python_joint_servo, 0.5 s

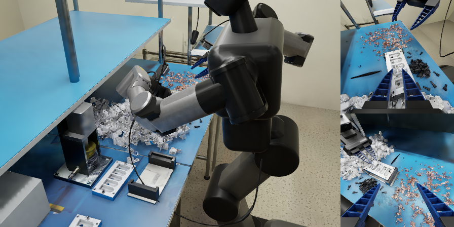R joints 47 -38 -47 -124 74 -59 34, 242 -410 134, 74 33 -59, 40 -92 -2, 102. L joints -66 13 -52 -64 -82 -58 -25, 326 -231 92, -25 -79 -56, -95 31 -1, 25. Camera -49 917 755, 26 -81 -54, -95 -30 0
right.servo_j([0.814, -0.662, -0.821, -2.157, 1.288, -1.026, 0.592])
right.gripper.move(0.102)
left.servo_j([-1.148, 0.219, -0.911, -1.125, -1.428, -1.010, -0.429])
left.gripper.move(0.025)

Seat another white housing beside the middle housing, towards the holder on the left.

left.servo_j([-1.152, 0.221, -0.939, -1.107, -1.405, -0.993, -0.408])
left.gripper.move(0.018)
